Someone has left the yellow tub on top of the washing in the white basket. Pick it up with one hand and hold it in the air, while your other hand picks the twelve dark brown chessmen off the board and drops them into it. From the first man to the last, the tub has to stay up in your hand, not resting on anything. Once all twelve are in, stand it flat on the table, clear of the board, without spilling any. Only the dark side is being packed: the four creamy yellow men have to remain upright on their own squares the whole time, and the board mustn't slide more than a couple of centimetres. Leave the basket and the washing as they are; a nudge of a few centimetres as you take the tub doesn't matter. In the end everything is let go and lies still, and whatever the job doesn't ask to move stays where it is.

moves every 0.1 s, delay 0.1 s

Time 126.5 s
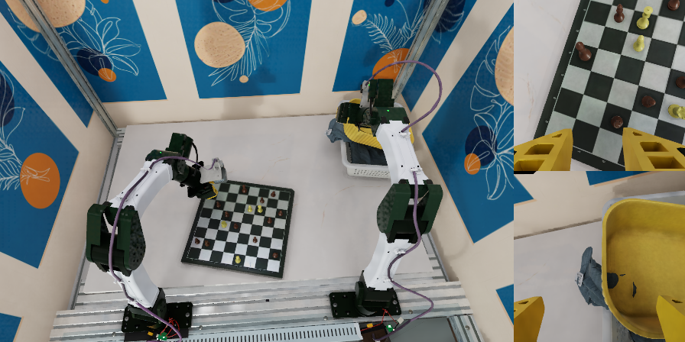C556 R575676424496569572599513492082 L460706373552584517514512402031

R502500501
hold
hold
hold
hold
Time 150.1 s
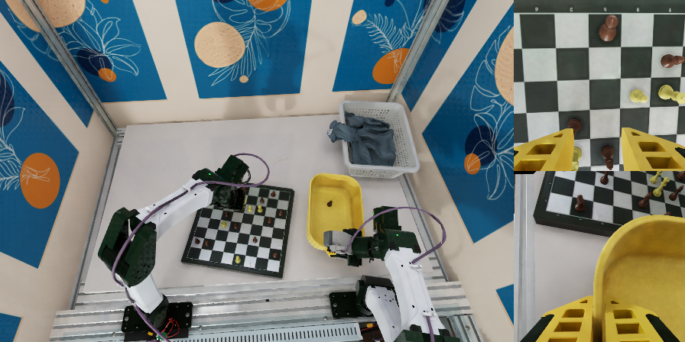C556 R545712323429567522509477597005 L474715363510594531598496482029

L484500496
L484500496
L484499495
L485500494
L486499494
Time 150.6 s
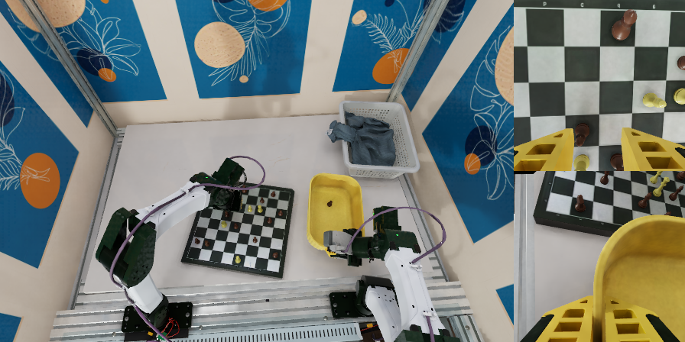C556 R545712323429567522509477597005 L472717364510594533598496483029

L488496494
L490494494
L491494493
L491494492
L490494492
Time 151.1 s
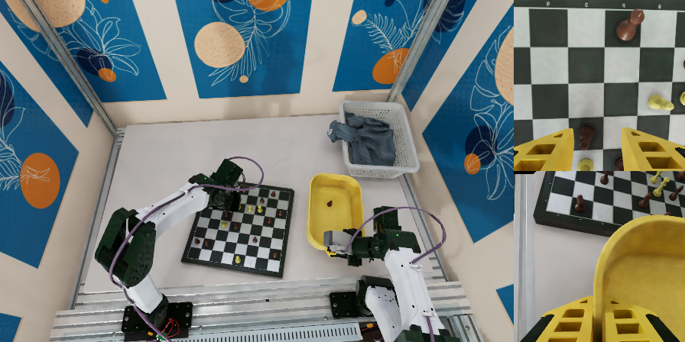C556 R545712323429567522509477597005 L471718364510594533598496483029

L492495493
L494497495
L497501496
L498503496
L498503497
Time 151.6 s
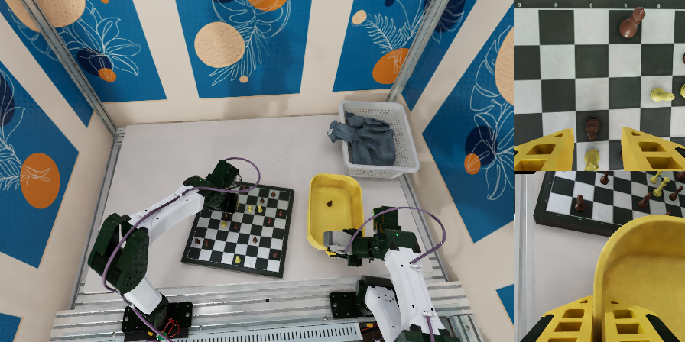C556 R545712323429567522509477597005 L469716363511593535598496481029

L498503497
L498502497
L499501498
hold
hold
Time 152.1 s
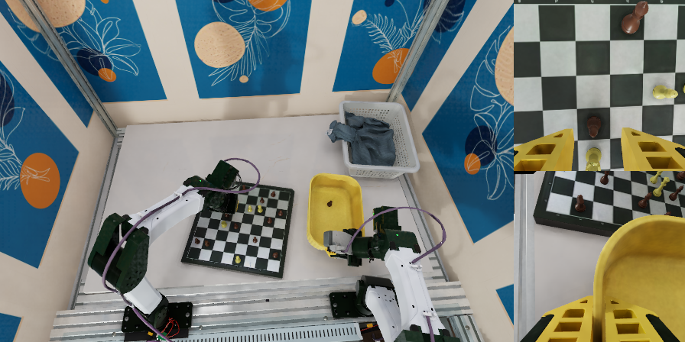C556 R545712323429567522509477597005 L469716362510594534598496481029

hold
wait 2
L499512498496500502500
L497524496493500504500
L497534496491500506500
L497542496489500507500
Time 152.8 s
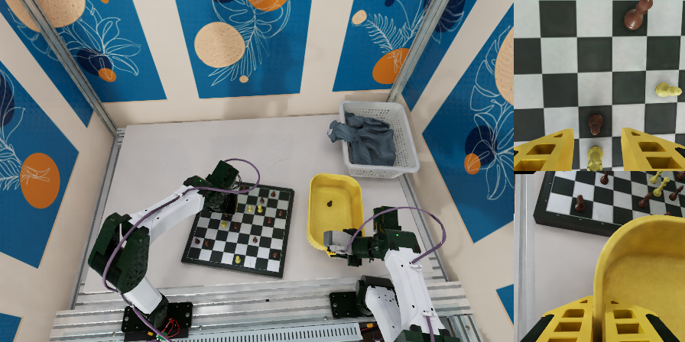C556 R545712323429567522509477597005 L468718362509594532598497482029

L498534497491500506491
L499521498494500503491
L501510500497500502495
L501508500
L501508500
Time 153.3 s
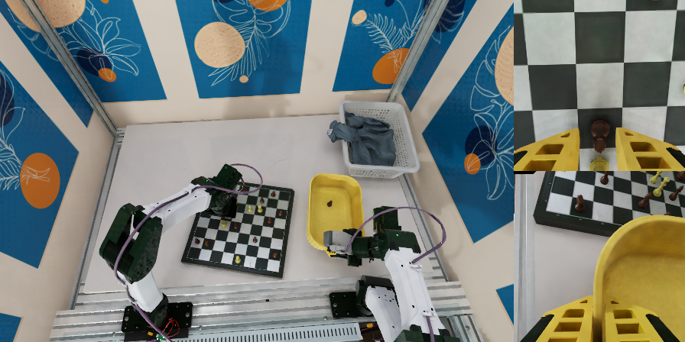C556 R545712323429567522509477597005 L467725361504597525598500482021

L501508500
L501507501
L502503501
L502500502
L503497503
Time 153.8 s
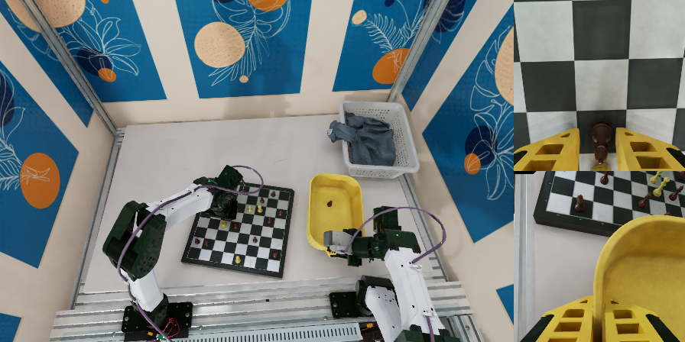C556 R545712323429567522509477597005 L467728360503597523598501482021

L503497502
L502499501501500499479
L501500500500500499479
L500501499500500500490
L499501498499500500490
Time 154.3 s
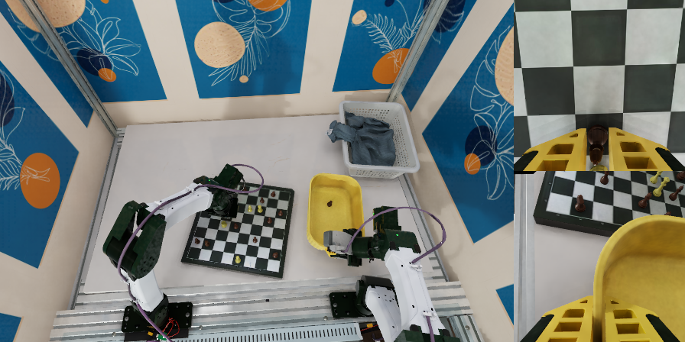C556 R545712323429567522509477597005 L468727361504597524598501482011

L499501498499500500490
L500486499503500497490
L500470500508500495490
L501455500511504493490
L501442500513507491490
L506439498512513492490
L511441497511518494490
L524445498511522495490
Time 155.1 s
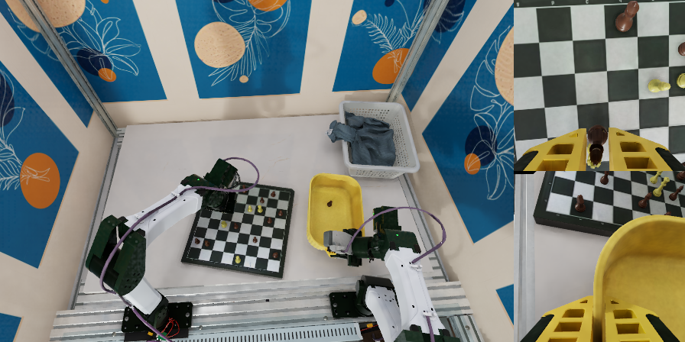C556 R545712323429567522509477597005 L469713361513593534597496475011

L536445498512525494490
L544454497512525494490
L548463495512524494490
L541474496510519495490
L542481499510518495490
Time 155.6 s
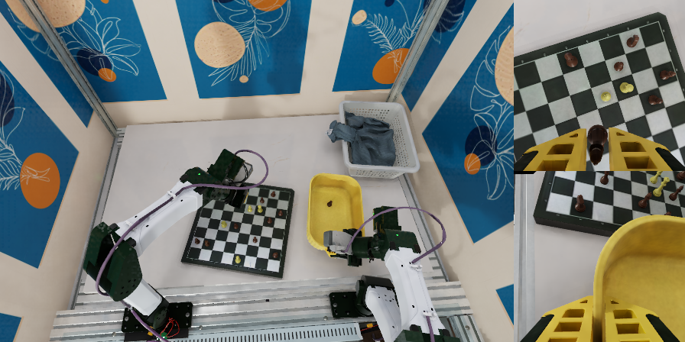C556 R545712323429567522509477597005 L484697361528588539585495448011

L546485503510518494490
L546487505511517493490
L550486505512518492490
L553483506513519491490
L552481507513518491490
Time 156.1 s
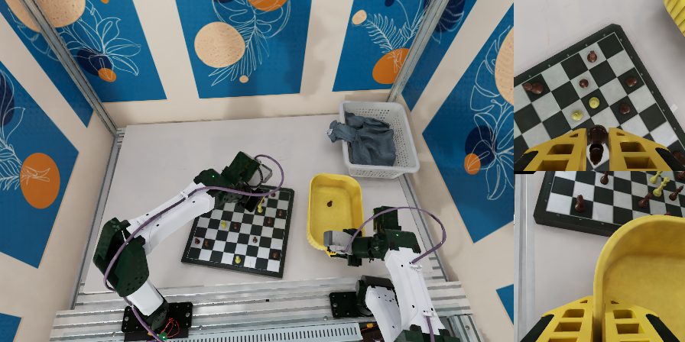C556 R545712323429567522509477597005 L495697360536585537575497434011

L554481507513518491490
L555481506513519490490
L551481506512518490490
L553481504512519490490
L555481504513519490490
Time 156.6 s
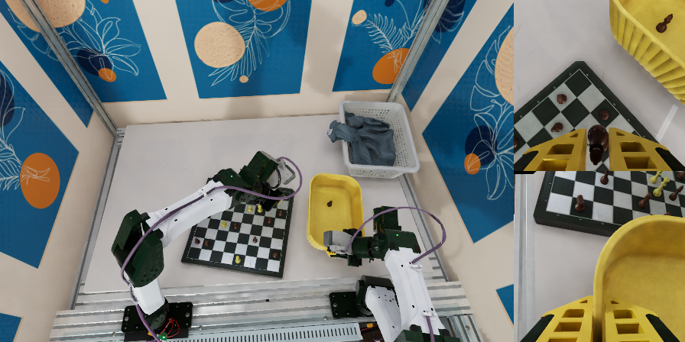C556 R545712323429567522509477597005 L512696361548580535559500420011

L552480503512518490490
L553481502512519490490
L554481502512520490490
L545482502511516491490
L547486500511517491490
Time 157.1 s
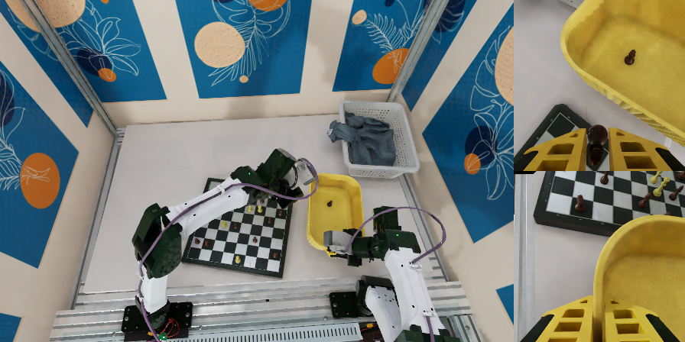C556 R545712323429567522509477597005 L528695362558575531542505409011

L549490499511517491490
L545490501510515491490
L544496500508511492490
L540499499506507493490
L540498500506505492490
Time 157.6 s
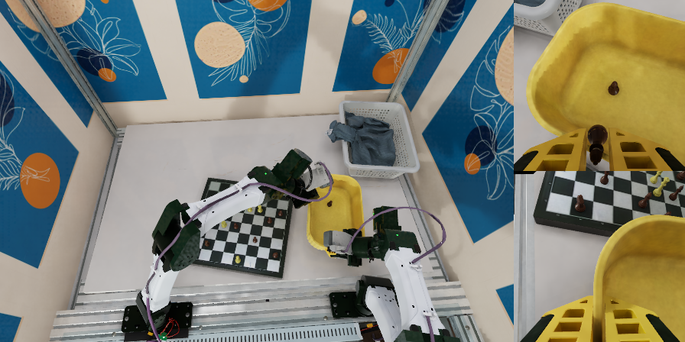C556 R545712323429567522509477597005 L542698363565572526528509404011

L535500500505503493490
L529500502505502493490
L524498504505501493490
L522495505505500493490
L521494506505500493490
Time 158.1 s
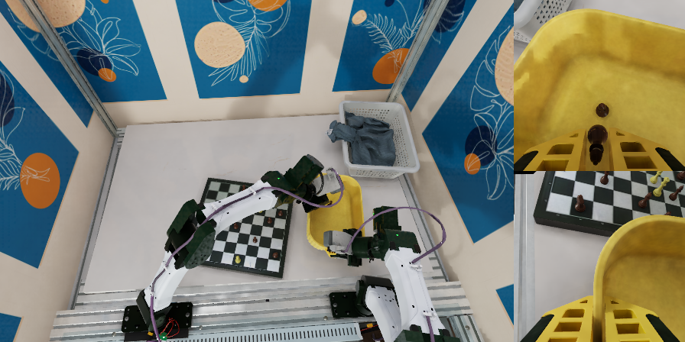C556 R545712323429567522509477597005 L549703362566572524525510404011

L521493505505500493490
L520493505505500493490
L519494505505499494490
L519494505505499494490
L517492505505499494490
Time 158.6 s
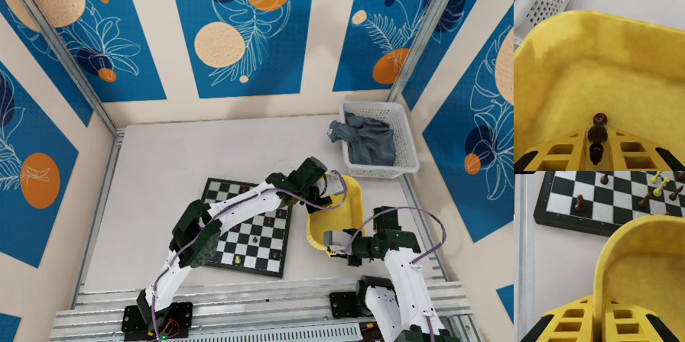C556 R545712323429567522509477597005 L551705362566571524524510403011

L514490505504499494490
L513488505504499494490
L512488506504499493490
L512489506504499494490
L511490505504499494490
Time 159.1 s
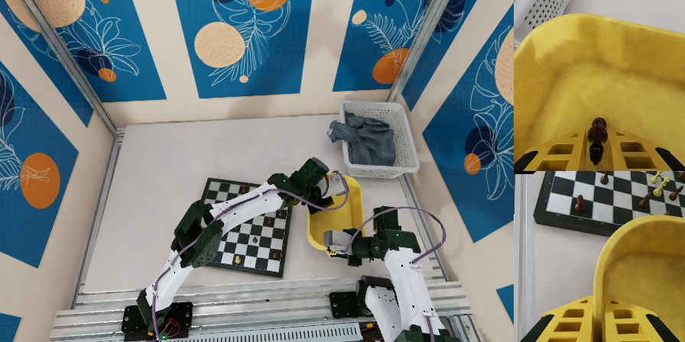C556 R545712323429567522509477597005 L553705362567570524524511404011

L510492504503499495490
L508493503502499496490
L505496502501499497490
L502497501
hold
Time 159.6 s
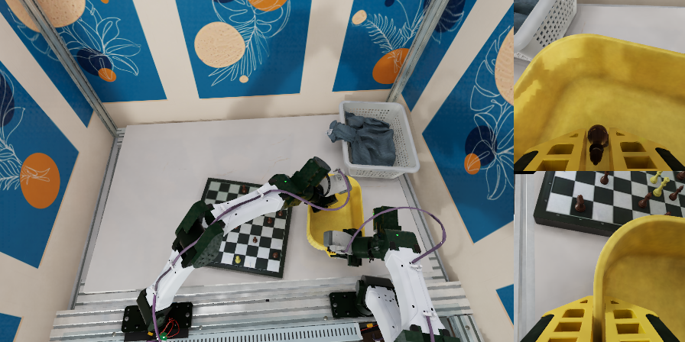C556 R545712323429567522509477597005 L555703363570566527525513404011

hold
L499501499
L499501499
L499501499
L499501499
L499502499
L499501499
L499501499
L499501499
L491495498500501502520
L483489497500501503520
L471483496499502506515
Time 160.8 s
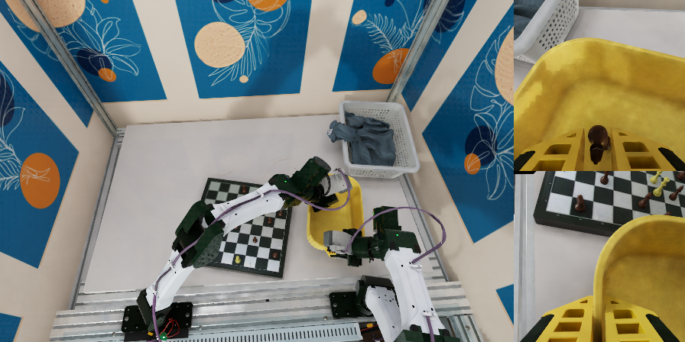C556 R545712323429567522509477597005 L556703363570566528526513404022

L460475494499503508500
L451468492500504509500
L444463494500505509500
L447469495500505508500
L446481492499505509500
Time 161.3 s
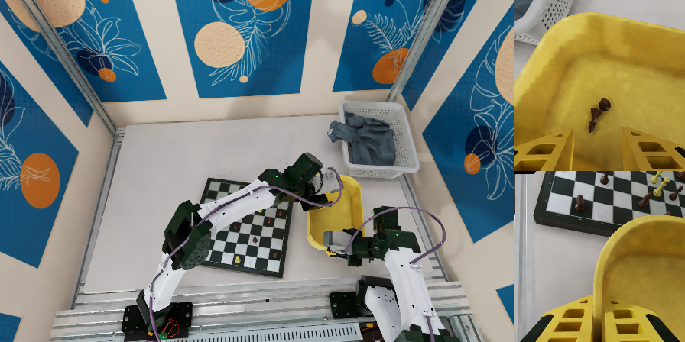C556 R545712323429567522509477597005 L545698361564572526524513404029

L445492488498506511500
L442497485497507512500
L454494488497507509500
L453491489498507508500
L450490488498507508500
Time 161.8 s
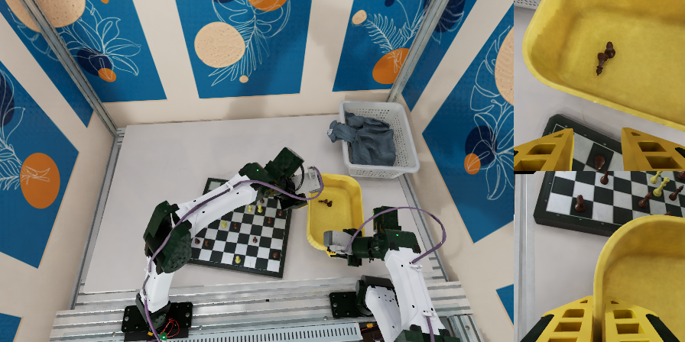C556 R545712323429567522509477597005 L529697360555580522520514403029

L443492485497507509500
L451491487497506508500
L451492486498507508500
L450496484497507508500
L443500482496508510500
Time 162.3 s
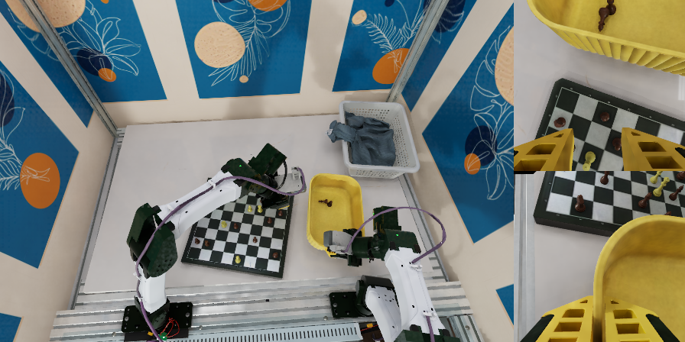C556 R545712323429567522509477597005 L514697358548585520515514402029

L452497485496507508500
L454500485497507508500
L453507482496507508500
L450512480496507510500
L450516483496507510500
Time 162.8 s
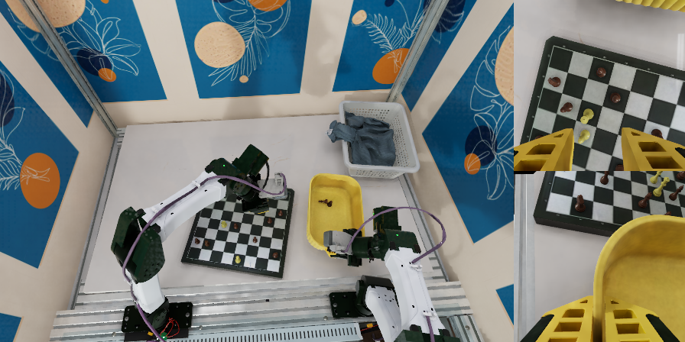C556 R545712323429567522509477597005 L499700356539591515510513401029

L454518485497507509500
L461515486498506507500
L467515488499505505500
L473511491500504502500
L477509493501503500500
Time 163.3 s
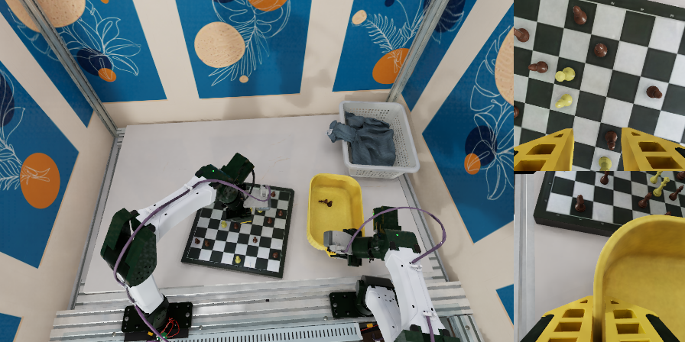C556 R545712323429567522509477597005 L486710352531595509505508400029

L480506496502502499500
L484503496502502498500
L487500497502503498500
L488499497502503498500
L488499496502502498500
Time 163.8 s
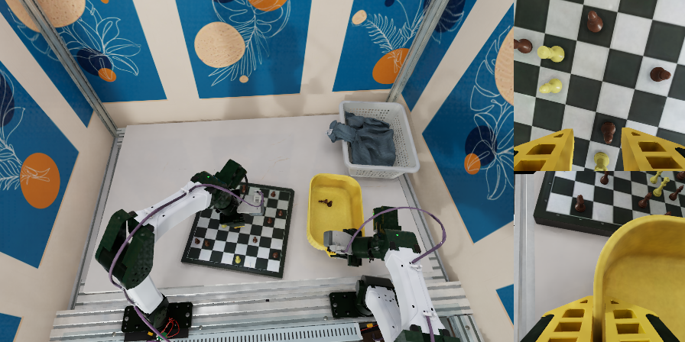C556 R545712323429567522509477597005 L482715351530595509504508400029

L488499494
L488499494
L489497495
L490495495
L491494495
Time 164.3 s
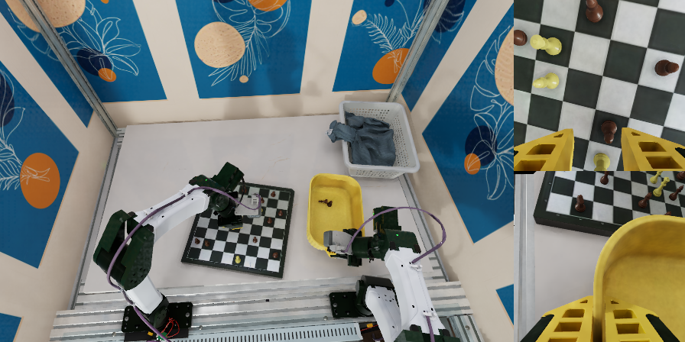C556 R545712323429567522509477597005 L480718351530595510504509401029

L492493495
L492493494
L492493494
L491493493
L493494494
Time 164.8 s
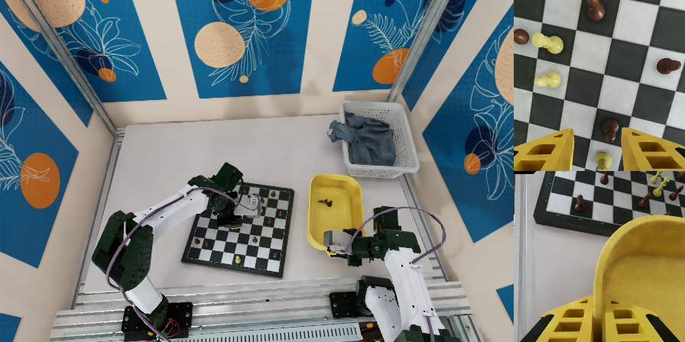C556 R545712323429567522509477597005 L479718351531595511504511401029

L496497494
L498500494497502500500
L498503494496501501500
L498502495497501501500
L499502497
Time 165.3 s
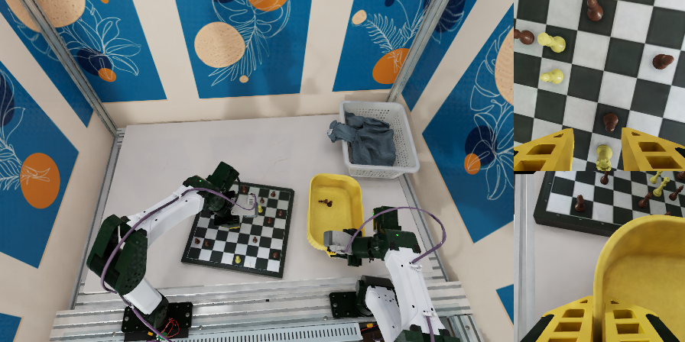C556 R545712323429567522509477597005 L478716350532594511502511401029

L500502499
hold
hold
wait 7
L499513500497499503500
L497526498493499505500
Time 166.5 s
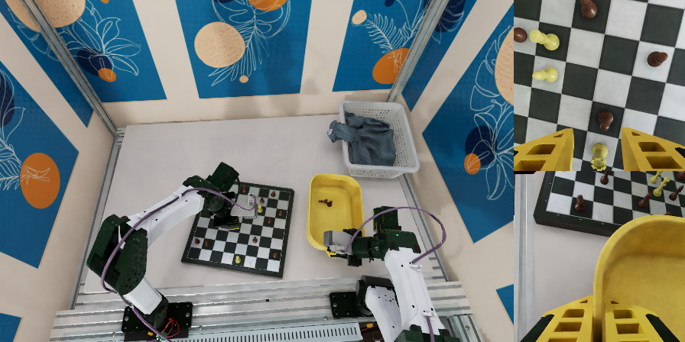C556 R545712323429567522509477597005 L478717349532594509502509400029

L497533498491499506500
L497534499491499506500
L499520501495499504491
L500507503499500501491
L502498504501500499495
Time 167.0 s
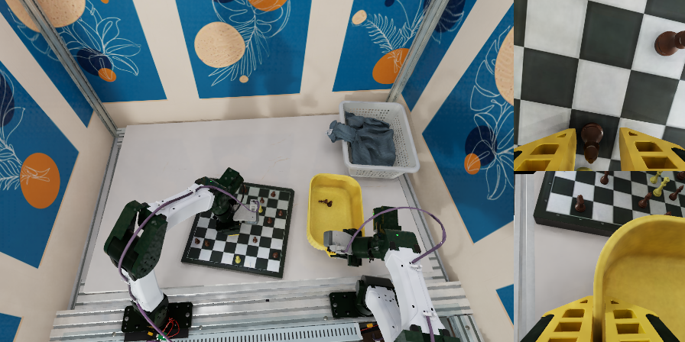C556 R545712323429567522509477597005 L476728348524597498502497400022

L502496505
L502496504
L502497504
L501498503
L501498502
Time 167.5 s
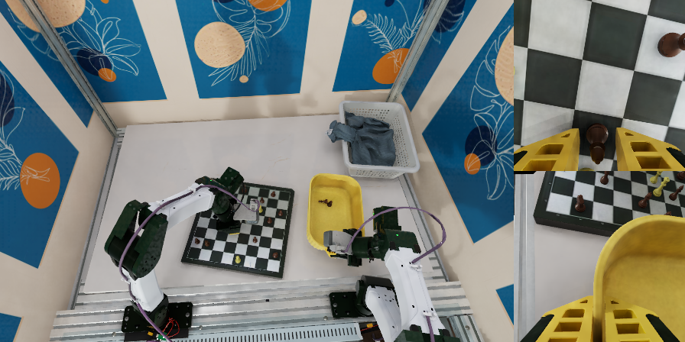C556 R545712323429567522509477597005 L477728348524597499502498400021

L501499501
L501499501
hold
L501499501501500500479
L501499501501500500479
L501499501501500500488
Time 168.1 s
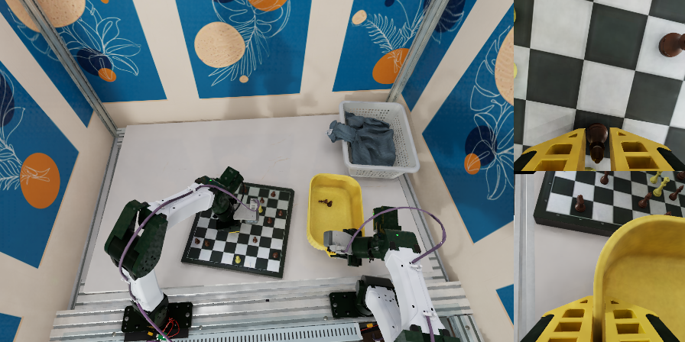C556 R545712323429567522509477597005 L477728349525597499502498400013

L501499501501500500488
L501499500501500500488
L501484501505500497490
L501469501508500494490
L505449501511501489490
L509436500512502485490
L523434499509504481490
L535437499507506480490
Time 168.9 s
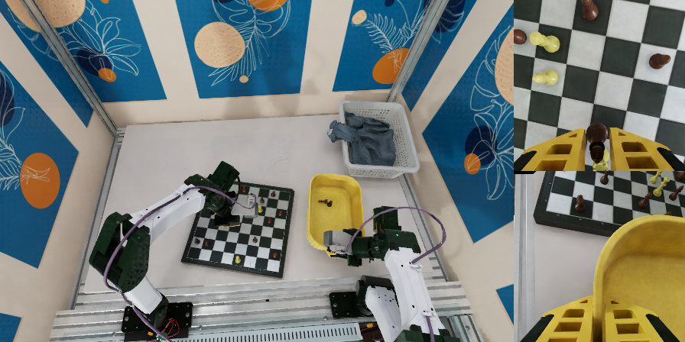C556 R545712323429567522509477597005 L479714350535593510502510401013

L542453497504507481490
L544467494502507483490
L544477493501506485490
L547481498502505484490
L551485503503504483490
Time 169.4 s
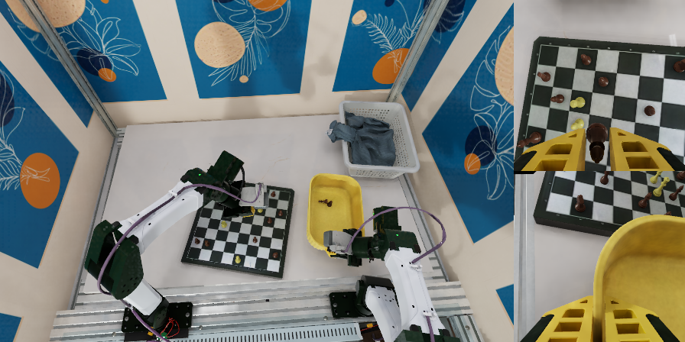C556 R545712323429567522509477597005 L493699351553584513496518402013

L539492503501502487490
L541494504501502487490
L544491505502502486490
L552488505503503484490
L555488505503503483490
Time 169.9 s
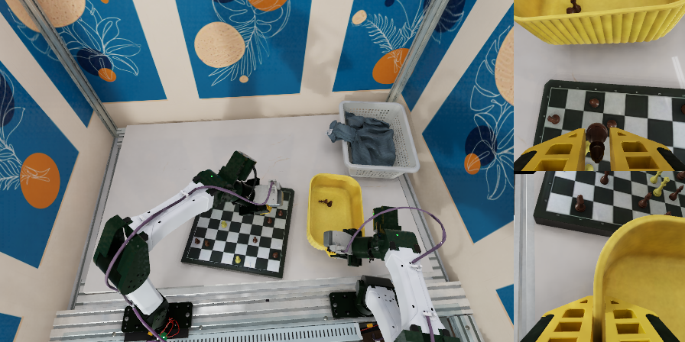C556 R545712323429567522509477597005 L508697352566574512493522403013

L554487505502502487490
L552487506501500490490
L550486506500499493490
L547489505500498495490
L543494505500497497490
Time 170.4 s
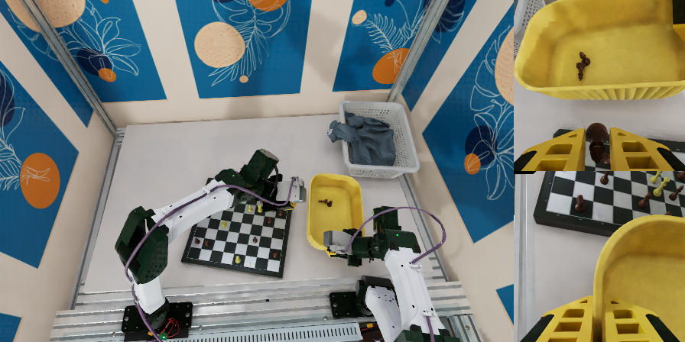C556 R545712323429567522509477597005 L525693354573567511491525404013

L539500505499496499490
L538506505499496500490
L537510505498496501490
L536517504498496502490
L534521502498496502490
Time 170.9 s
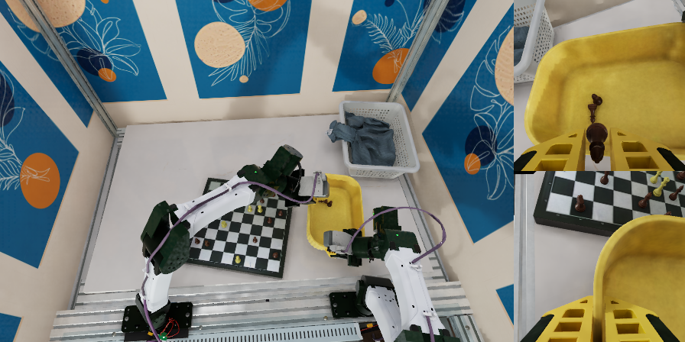C556 R545712323429567522509477597005 L540690356576564512492527404013

L528522501498496503490
L522522501498496502490
L518519503498496502490
L515517503499496501490
L515515503499496501490
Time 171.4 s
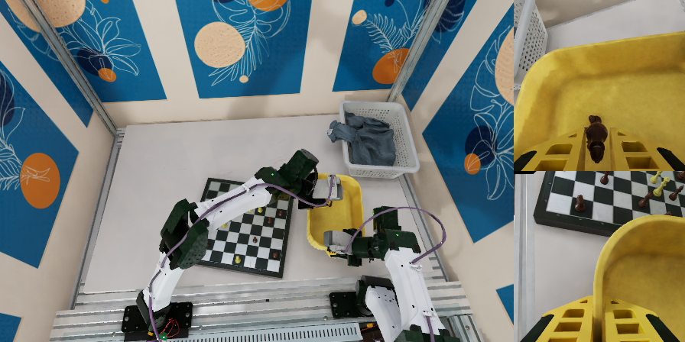C556 R545712323429567522509477597005 L550696357575566511492526404013

L514515501499497501490
L514513501499497500490
L513513501499497500490
L513514501500497500490
L513512502500497500490
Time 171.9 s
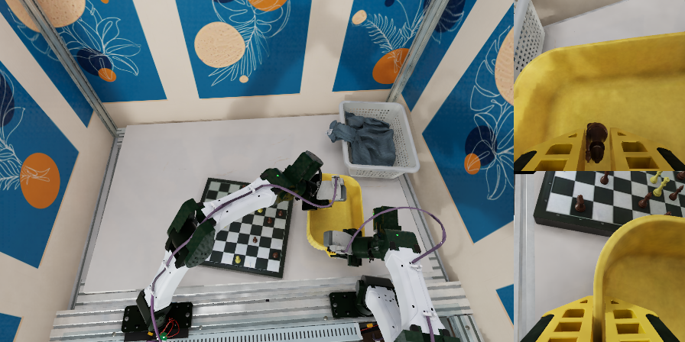C556 R545712323429567522509477597005 L552699357574567511492525403013

L512510502500497499490
L510507502500497499490
L508505502501497499490
L508505502501497499490
L508505502501497499490
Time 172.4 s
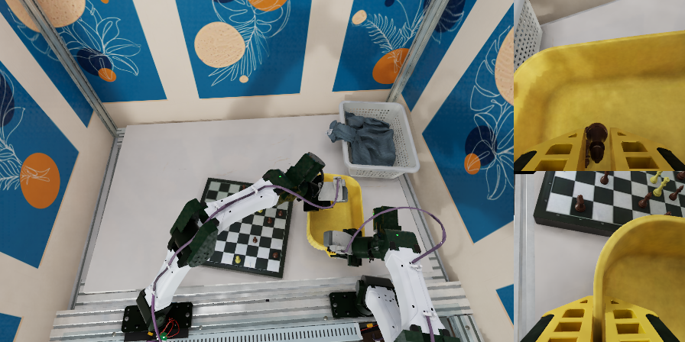C556 R545712323429567522509477597005 L553701357574567511492524403013

L508504502
L506503502
L503500502
L501497502
L500497501
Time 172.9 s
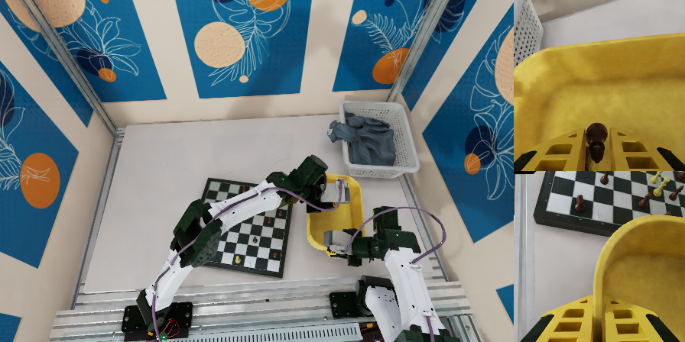C556 R545712323429567522509477597005 L555702358573567513494525403013

hold
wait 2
L492493503499499500518
L486488506499499501518
L474482511498496503515
L463476514496494505500
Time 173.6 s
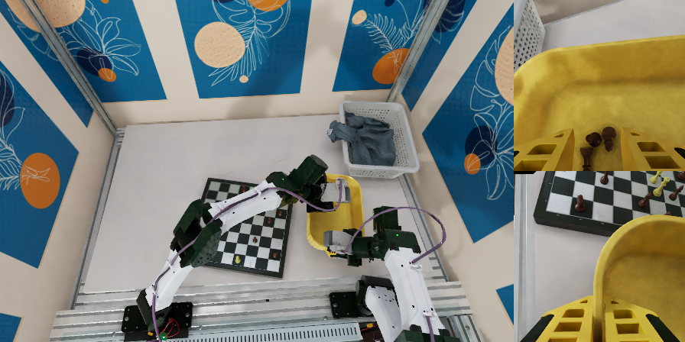C556 R545712323429567522509477597005 L555702358573567513494525403029

L462474514496494504500
L456468516497492504500
L454466514497492504500
L450469513496492505500
L446478514495491506500
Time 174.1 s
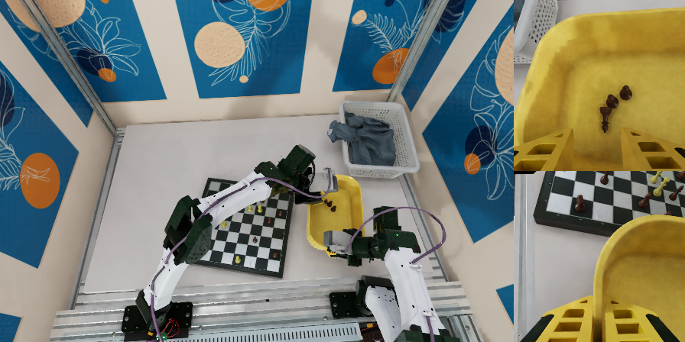C556 R545712323429567522509477597005 L544699365569571516501521402029

L443487514494490507500
L441494512493490508500
L441498510492491509500
L441499509492491510500
L441499509493491510500
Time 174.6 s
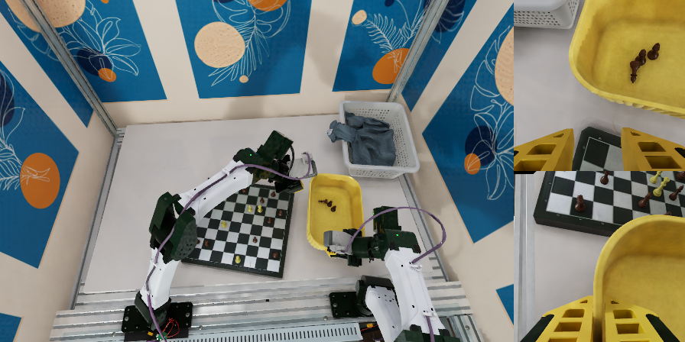C556 R545712323429567522509477597005 L525696374562576521514516402029

L441500507493491510500
L441501506493492509500
L442502505493492509500
L443509504493492509500
L445514503493493510500
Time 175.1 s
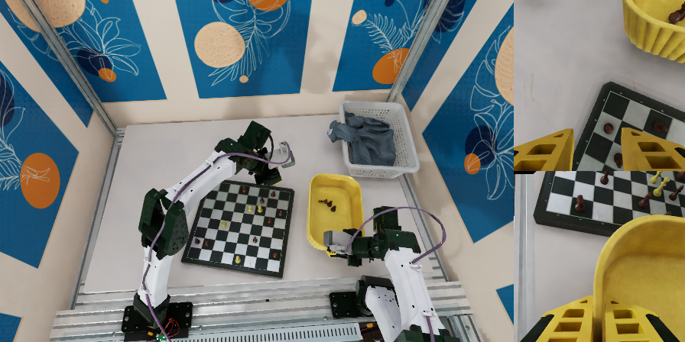C556 R545712323429567522509477597005 L509698381554581523525511404029

L447517501493493510500
L453520500494495508500
L459521498495497507500
L465520496497499505500
L474510497499501503500
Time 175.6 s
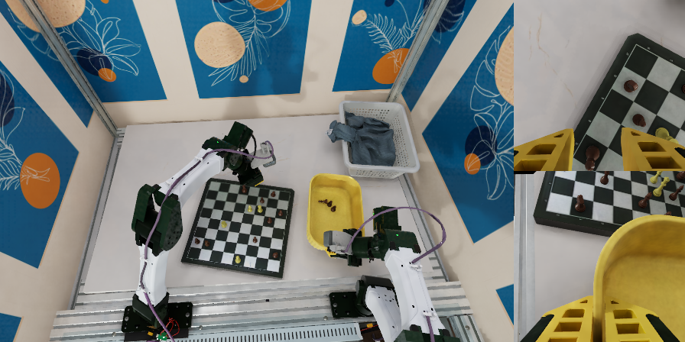C556 R545712323429567522509477597005 L494707385544587522535506406029

L480507497
L483503498502502501500
L484505497
L484503496
L485500497
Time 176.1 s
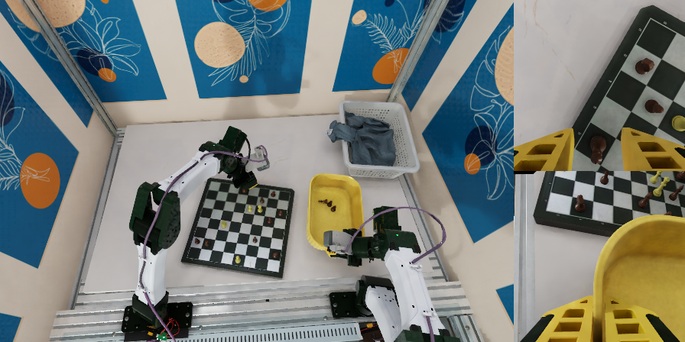C556 R545712323429567522509477597005 L490714386542588521535506407029

L486500497
L486501495
L486502495
L487501494
L489498493
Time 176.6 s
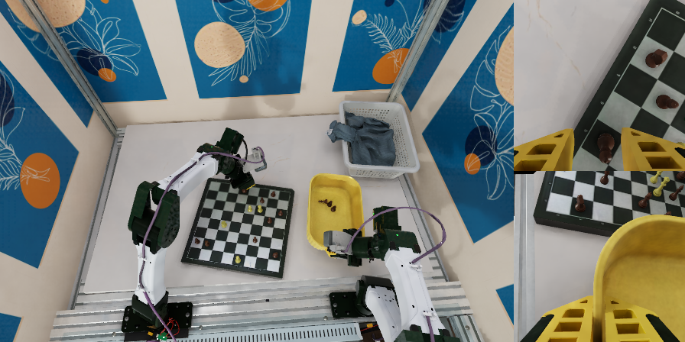C556 R545712323429567522509477597005 L487716387542588522535507407029

L491497492
L491497491499503500500
L491497491499503500500
L491497491499503500500
L493495492
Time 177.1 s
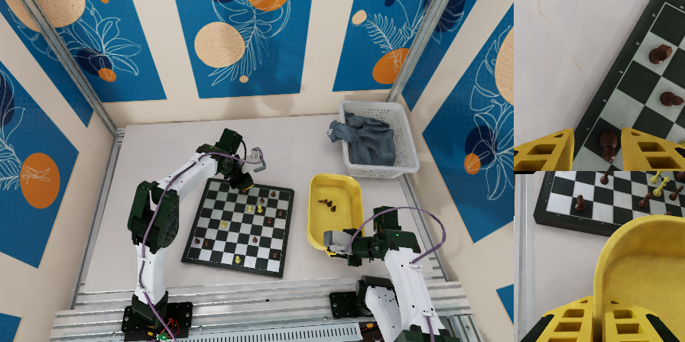C556 R545712323429567522509477597005 L486718387541588522535507406029

L497492494
L499492495
L500497495
L499502496
L499505496497500501500
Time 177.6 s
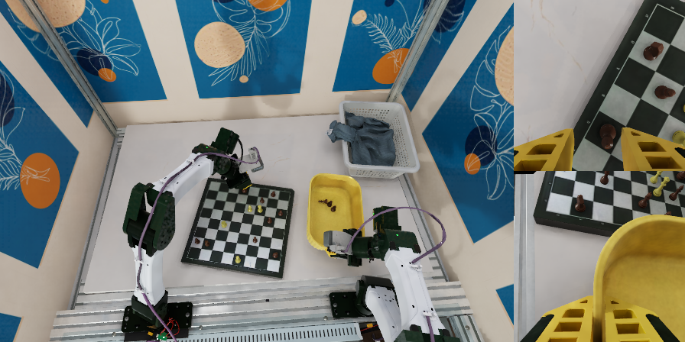C556 R545712323429567522509477597005 L485714386544587523533508406029

L498505497497499501500
L499505498
L499504499
L499503500
L500503500
